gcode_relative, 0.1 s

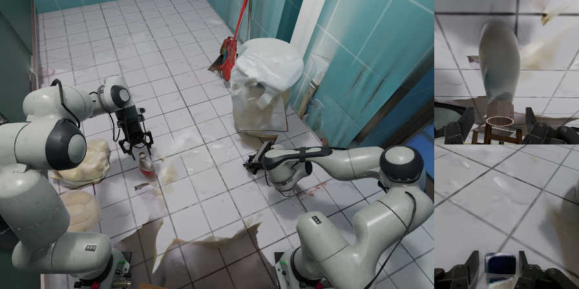R 497 -219 19, 46 58 -68, 83 -56 8, 55. L 434 284 167, -58 -27 -77, 42 -91 0, 68. Camera -122 -31 1108, 55 -2 -83, 0 -100 2

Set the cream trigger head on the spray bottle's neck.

T1 G91 G1 X-0.5 Y-0.1 Z-0.3 A0.0 B0.0 C0.0 S54.5
T2 G91 G1 X0.0 Y0.0 Z0.0 A0.0 B0.0 C0.0 S67.5
